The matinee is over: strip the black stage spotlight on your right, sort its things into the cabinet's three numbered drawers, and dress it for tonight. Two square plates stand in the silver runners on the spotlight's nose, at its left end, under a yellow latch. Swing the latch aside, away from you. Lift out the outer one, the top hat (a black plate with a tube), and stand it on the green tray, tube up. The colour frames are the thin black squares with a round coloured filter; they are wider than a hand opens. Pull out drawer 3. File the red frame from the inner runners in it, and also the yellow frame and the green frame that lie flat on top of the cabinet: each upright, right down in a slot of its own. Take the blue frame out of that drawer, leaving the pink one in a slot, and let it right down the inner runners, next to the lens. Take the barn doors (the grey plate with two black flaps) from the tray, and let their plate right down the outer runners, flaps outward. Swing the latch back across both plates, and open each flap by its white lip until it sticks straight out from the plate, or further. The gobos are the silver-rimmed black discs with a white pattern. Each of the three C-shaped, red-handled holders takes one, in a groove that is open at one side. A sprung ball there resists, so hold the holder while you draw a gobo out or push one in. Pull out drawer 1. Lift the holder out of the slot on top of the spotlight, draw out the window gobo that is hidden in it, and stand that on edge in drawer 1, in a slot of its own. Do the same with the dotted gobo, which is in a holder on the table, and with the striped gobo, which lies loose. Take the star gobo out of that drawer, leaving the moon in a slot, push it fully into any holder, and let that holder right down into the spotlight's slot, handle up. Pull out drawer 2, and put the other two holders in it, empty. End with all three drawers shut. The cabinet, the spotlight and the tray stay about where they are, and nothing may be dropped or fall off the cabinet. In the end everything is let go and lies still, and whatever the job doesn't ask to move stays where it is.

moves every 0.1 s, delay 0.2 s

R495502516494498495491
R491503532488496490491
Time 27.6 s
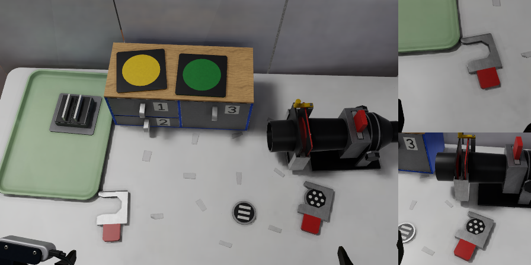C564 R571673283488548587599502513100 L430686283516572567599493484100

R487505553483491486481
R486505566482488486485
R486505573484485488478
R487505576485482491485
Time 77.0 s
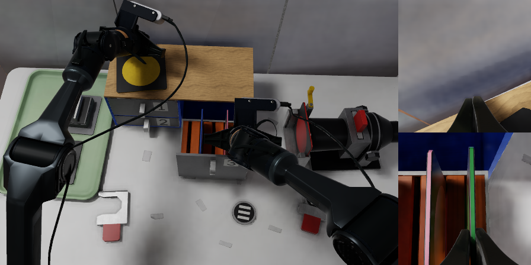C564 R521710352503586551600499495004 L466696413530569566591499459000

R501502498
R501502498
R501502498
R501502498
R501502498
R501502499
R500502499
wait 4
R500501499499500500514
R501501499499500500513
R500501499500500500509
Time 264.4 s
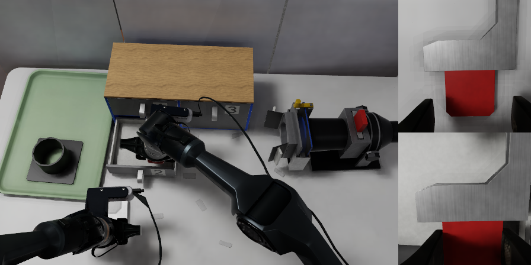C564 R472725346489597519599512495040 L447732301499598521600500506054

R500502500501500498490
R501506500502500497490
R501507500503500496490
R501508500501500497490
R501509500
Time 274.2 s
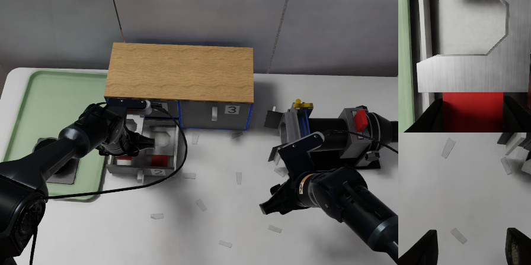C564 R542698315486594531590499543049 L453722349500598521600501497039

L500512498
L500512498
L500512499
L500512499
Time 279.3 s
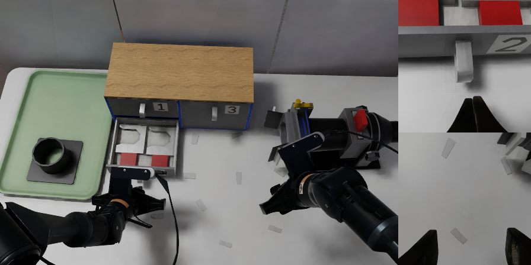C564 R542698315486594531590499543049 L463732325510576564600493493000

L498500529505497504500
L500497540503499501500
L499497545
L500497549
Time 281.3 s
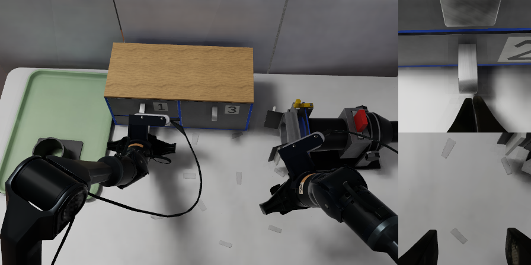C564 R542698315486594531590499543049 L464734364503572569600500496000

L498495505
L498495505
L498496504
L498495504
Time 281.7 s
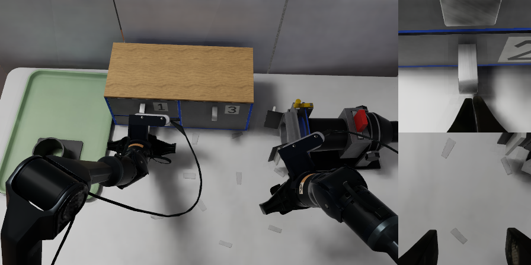C564 R542698315486594531590499543049 L464735364503572569600500496000

L499496504
L498496494
L498496484
L498497480
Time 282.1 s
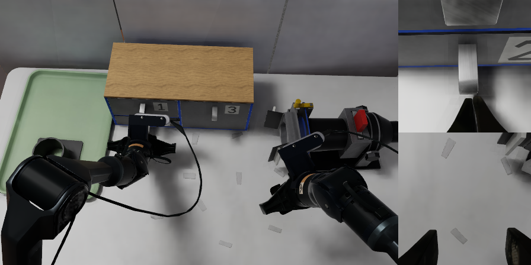C564 R542698315486594531590499543049 L464735364503572569600500497000

L501499478
L503500473496502500514
L502498468493502500513
L496484456493502500540
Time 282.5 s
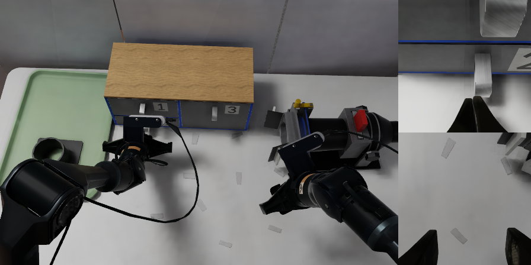C564 R542698315486594531590499543049 L462730363500567575600500500003

L491472445492502500534
L493477447492502500534
L497487455492503500518
L502502467492504499508
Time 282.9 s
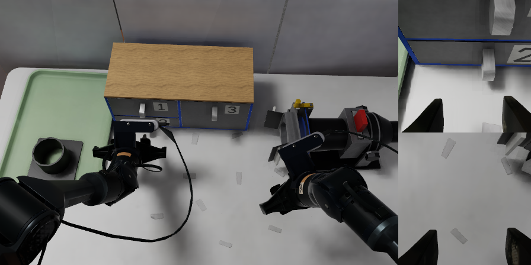C564 R542698315486594531590499543049 L458717353498566575600500502051

L505510476492505499500
L508515481492505499500
L508516482492504499500
L508516483492504499500
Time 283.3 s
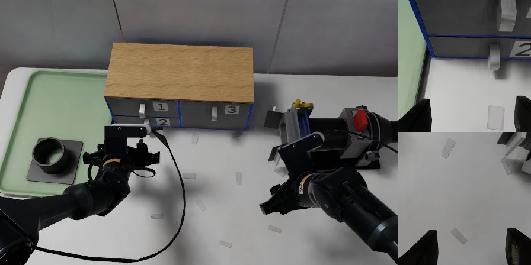C564 R542698315486594531590499543049 L456713350498566575600501502059

L508515483492504499500
L507513486494504499500
L505508491496503499500
L503504496
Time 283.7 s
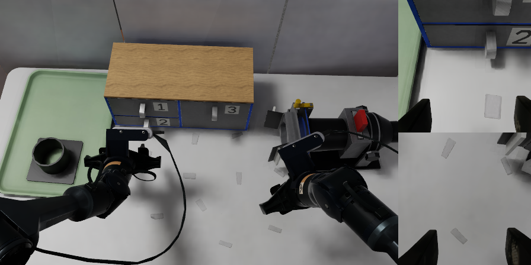C564 R542698315486594531590499543049 L458716346500570572600500499059

L502500499
hold
hold
hold
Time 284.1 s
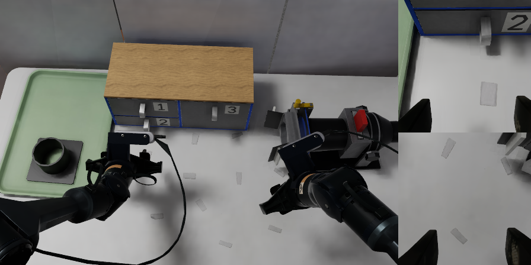C564 R542698315486594531590499543049 L458717345502571570600500498059

hold
hold
hold
hold
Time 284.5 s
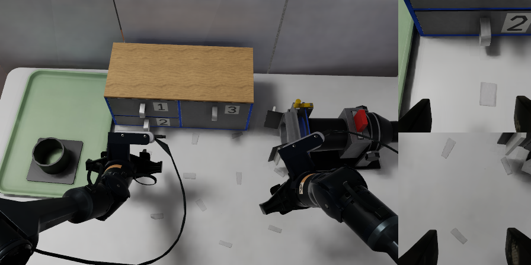C564 R542698315486594531590499543049 L458717345502571570600500498059

hold
hold
hold
hold
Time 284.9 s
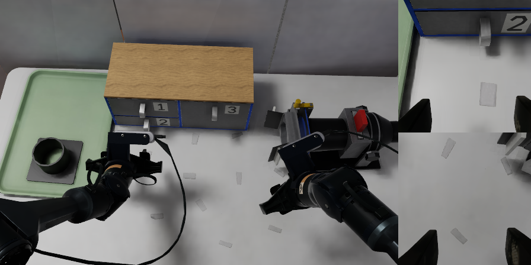C564 R542698315486594531590499543049 L458717345502571570600500498059

hold
hold
hold
hold
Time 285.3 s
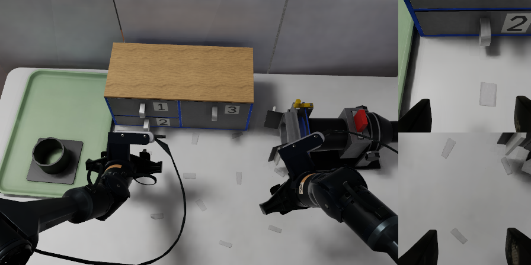C564 R542698315486594531590499543049 L458717345502571570600500498059

done
